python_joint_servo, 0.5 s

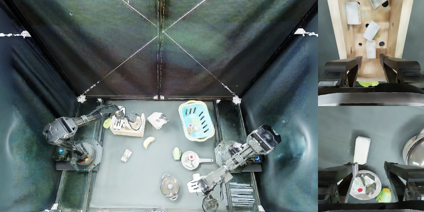R joints 34 -8 26 0 71 -69, -170 -218 147, 0 0 -100, -25 97 0, 41. L joints 42 -2 34 1 58 47, 205 259 83, 0 1 -100, -100 9 0, 32. Camera -230 7 1225, 44 -1 -90, 1 -100 1
right.servo_j([0.602, -0.143, 0.454, 0.000, 1.237, -1.201])
right.gripper.move(0.041)
left.servo_j([0.741, -0.041, 0.599, 0.015, 1.017, 0.815])
left.gripper.move(0.032)

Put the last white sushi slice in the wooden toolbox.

left.servo_j([0.744, -0.144, 0.398, -0.002, 1.315, 0.827])
left.gripper.move(0.033)
